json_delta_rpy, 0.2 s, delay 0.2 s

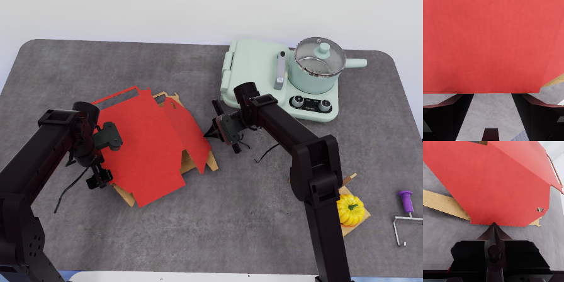R 475 -22 14, 1 74 -68, 78 42 46, 0. L 339 278 59, 0 0 -100, -89 -46 0, 70. Camera 0 2 850, 48 -4 -88, -2 -100 3

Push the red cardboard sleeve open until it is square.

{"right": {"position": {"x": 0.5, "y": -1.1, "z": 0.3}}, "left": {"position": {"x": 3.4, "y": -4.8, "z": 6.8}, "rotation": {"roll": 0.7, "pitch": 0.5, "yaw": 0.1}, "grip": 0.80}}
